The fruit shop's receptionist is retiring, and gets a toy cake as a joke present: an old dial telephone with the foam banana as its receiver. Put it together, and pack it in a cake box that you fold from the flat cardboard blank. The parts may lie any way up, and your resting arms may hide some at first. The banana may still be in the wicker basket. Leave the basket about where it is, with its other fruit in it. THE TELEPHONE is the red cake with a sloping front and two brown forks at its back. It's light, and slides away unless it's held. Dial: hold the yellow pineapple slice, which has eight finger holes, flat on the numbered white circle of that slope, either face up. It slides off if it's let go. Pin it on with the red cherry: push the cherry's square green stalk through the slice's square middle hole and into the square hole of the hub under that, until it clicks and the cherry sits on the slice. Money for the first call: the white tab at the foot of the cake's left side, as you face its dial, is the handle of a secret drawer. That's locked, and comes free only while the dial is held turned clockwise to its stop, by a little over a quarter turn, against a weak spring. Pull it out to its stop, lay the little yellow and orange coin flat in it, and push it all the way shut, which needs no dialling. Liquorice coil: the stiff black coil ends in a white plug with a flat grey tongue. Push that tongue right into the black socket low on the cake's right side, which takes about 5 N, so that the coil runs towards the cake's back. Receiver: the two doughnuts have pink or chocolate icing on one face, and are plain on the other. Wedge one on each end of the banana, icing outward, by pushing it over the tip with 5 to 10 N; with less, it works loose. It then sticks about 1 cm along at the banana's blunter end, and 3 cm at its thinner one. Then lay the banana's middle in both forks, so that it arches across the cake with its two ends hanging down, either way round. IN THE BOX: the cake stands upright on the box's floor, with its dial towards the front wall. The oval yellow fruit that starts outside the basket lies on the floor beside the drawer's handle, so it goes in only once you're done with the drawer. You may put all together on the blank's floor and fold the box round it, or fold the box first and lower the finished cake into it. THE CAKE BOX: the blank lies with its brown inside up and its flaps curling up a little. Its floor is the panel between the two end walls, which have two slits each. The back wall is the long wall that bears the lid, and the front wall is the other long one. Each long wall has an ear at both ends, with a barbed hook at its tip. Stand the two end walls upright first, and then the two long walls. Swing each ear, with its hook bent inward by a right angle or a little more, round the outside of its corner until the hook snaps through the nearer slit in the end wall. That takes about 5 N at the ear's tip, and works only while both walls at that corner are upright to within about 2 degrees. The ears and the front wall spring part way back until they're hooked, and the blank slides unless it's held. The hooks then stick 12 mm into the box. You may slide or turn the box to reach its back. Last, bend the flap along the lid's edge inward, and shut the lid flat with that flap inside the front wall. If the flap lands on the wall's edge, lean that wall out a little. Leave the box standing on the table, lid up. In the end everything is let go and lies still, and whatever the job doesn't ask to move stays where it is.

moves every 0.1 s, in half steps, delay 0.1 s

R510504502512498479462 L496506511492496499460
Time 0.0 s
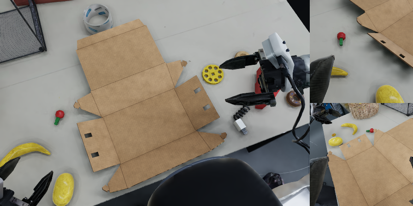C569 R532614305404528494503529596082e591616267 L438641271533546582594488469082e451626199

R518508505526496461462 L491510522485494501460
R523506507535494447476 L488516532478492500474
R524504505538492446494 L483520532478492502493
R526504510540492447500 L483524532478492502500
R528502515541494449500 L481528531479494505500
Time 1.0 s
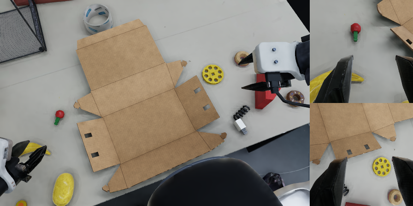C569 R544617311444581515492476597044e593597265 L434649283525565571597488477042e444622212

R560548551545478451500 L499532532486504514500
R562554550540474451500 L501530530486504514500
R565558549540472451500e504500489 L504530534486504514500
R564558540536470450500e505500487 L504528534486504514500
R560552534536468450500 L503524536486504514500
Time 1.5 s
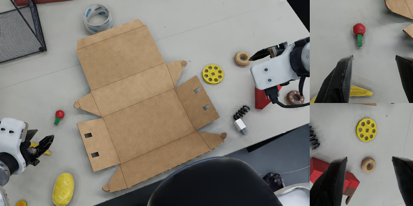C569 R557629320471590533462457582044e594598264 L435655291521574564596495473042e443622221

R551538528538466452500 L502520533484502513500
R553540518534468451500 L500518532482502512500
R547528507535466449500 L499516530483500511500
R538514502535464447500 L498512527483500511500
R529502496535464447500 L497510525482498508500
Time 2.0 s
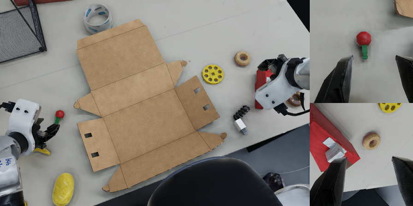C569 R569639323493586550428461557044e596602260 L436658298516581556596500471042e444620231

R526494493535466447500 L495506524484496509500
R521488489535466447500 L493506519482496508500
R517484489535466447500 L494504517482496508500
R510482491536468445500 L492504514481494510500
R509486493534468445500 L494508510479492509500
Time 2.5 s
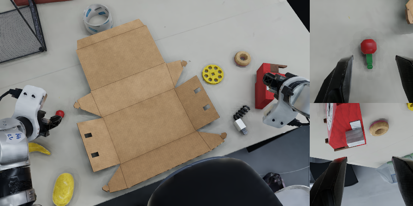C569 R574640320508572569406483528044e598607252 L435660303512588545596501473042e446617241

R506488496523480464500 L493504506486494508500
R504492500512490481500 L492500503494496504500
R502494501506498496500 L495494502
L498492506
L500490506
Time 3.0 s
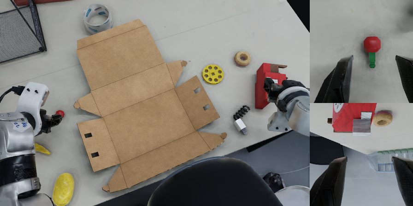C569 R574638320512561578401499515044e598608248 L435662303508592538597501477042e447616245

L499490508
L500492506
L500494504
hold
hold
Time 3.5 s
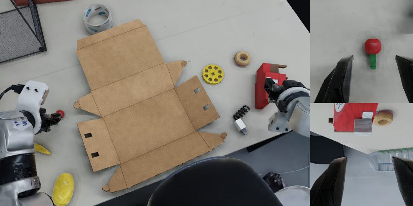C569 R574638319512561579401499516044e598609248 L435661303508592539597502476042e447616246

R505518508499500497500 L503514508
R511532517 L506530513500498500500
R511534515 L503530514
R509530514499502497500 L498526510
R505526515 L495522507
R505526515 L497520507
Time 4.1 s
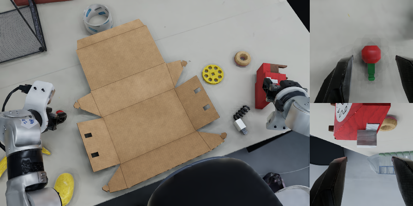C569 R576643322513560579401500516044e598610249 L436666305508592538597501477042e450617248

R505518508 L498512506
R503514508 L498510506
R503514510 L500510506
R502514511 L499512508
R503516510 L499512508
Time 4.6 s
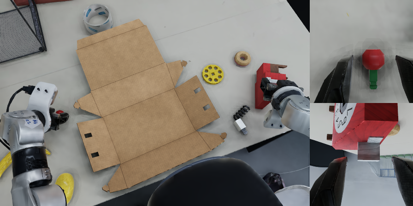C569 R576647324513561578401500516044e597611251 L436669306508592538597501477042e451618249

R501514509 L498512506
R502508507 L499508502
R501504503
hold
hold
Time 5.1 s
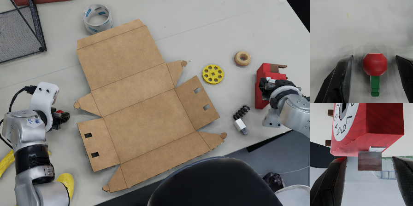C569 R577649325513561578401501516044e597612252 L436671307508592539597502477042e452619250

hold
R499500502500502500460 L500500500500498500460
R499500502500502500460 L500502500500498500460
R500500500500500500470 L500502500500500500473
R500500500500500500480 L500502500501500498479
R502500501500500500480 L501502498501500498479
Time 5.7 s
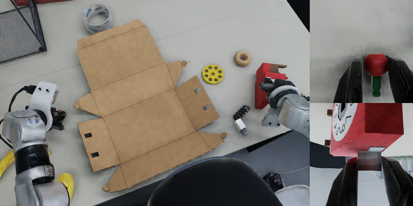C569 R576649326513561578401501516021e597612252 L436671308507592539597502478021e452619250

R502500501500500500480 L501502498498500499479
hold
hold
hold
hold
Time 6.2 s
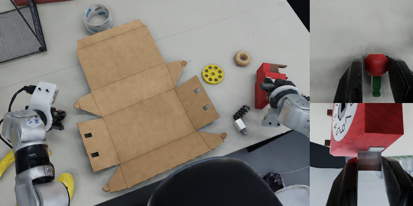C569 R576649326513561578401500516021e597612252 L436671308507592539597502478021e452618250

R500478500 L501480498
R500456500 L501458498
R482452485491500522490 L504454495503506497490
R461454474484496547490 L508462490507512494490
R440466462480494563490 L513476483507514492490
R425468460480494567490 L517484479507514492490
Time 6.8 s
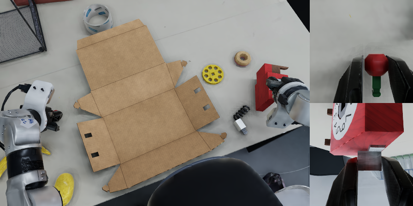C569 R574643322505568573402489517021e598609251 L436665305509592538597501474021e449617247

R414466473484496569490 L518484477507514492490
R410464483486496570490 L516484474507512492490
R411460504488500570490 L515484472509512493490
R413456520488504570490 L514486469509512493490
R414458533486508570490 L512486468511514494490
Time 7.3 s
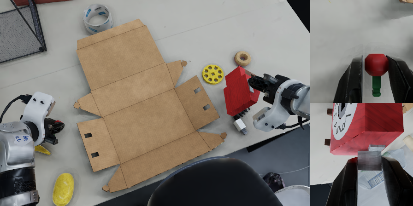C569 R556636318469569566418445518021e598610252 L439665297517591538594497466022e446619239

R416460540483510571490 L511484470511514494490
R413468542478514569490 L509486471510516495490
R413476542474518567490 L506488472510516497490
R406490532467520562490 L507492475508516501490
R405502524463520558490 L509494478507516503490
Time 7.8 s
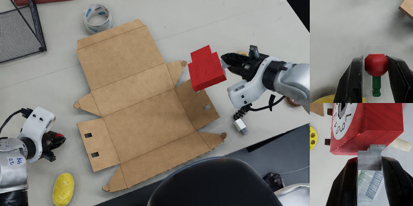C569 R537626328443554562456416532021e594610263 L440666289524589538589495456022e443620230

R399516506456518552490 L510494480507516505490
R396528492450516547490 L509494482504514506490
R393534478447512544490 L509494487503512508490
R396536469446510539490 L511496489502512507490
R399534461445504537490 L509498488501512509490
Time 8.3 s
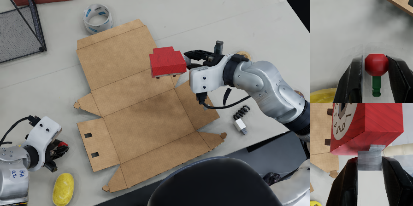C569 R515631329432550553495424564021e583620274 L443667284526590536584498446022e443620225

R402524460448502536490 L504500489501510509490
R412514466450498536490 L504504489498512510490
R424506475452496535490 L501506492498512510490
R452496486472494523490 L495510496499508508490
R474486494491496513490 L496510500502504505490
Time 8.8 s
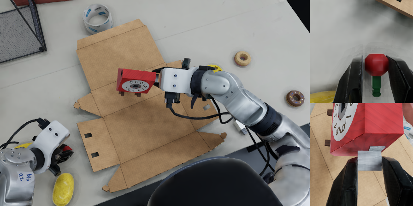C569 R497639322420549534512457590021e570630278 L445668282524592532579500438022e442619224

R488480498502496505490 L492510503
R485476494504496506490 L493512502
R485476494504494506490 L491510501
R485478494506494507490 L494504500
R488482493505496504490 L494500500
